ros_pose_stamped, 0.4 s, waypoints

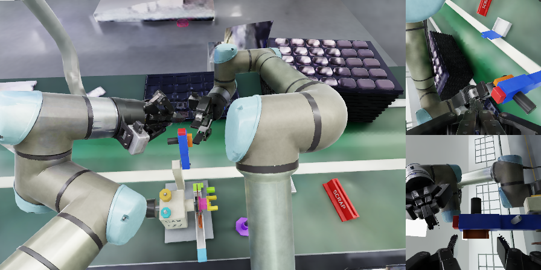R 421 28 281, -88 41 23, -26 -1 -96, 55. L 417 73 359, 44 -68 -59, -38 45 -80, 2. Camera 86 26 770, 56 -3 -83, -5 -100 0
right_pose: {position: {x: 0.4208, y: 0.0283, z: 0.2807}, orientation: {x: -0.541, y: -0.301, z: 0.463, w: 0.634}}
right_gripper: {position: 0.0547}
left_pose: {position: {x: 0.4171, y: 0.0733, z: 0.3591}, orientation: {x: -0.284, y: 0.846, z: -0.438, w: 0.111}}
left_gripper: {position: 0.0023}

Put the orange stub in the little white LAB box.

right_pose: {position: {x: 0.4017, y: 0.0366, z: 0.2865}, orientation: {x: -0.541, y: -0.302, z: 0.462, w: 0.634}}
right_gripper: {position: 0.0499}
left_pose: {position: {x: 0.4150, y: 0.0733, z: 0.3506}, orientation: {x: -0.284, y: 0.846, z: -0.438, w: 0.111}}
left_gripper: {position: 0.0024}
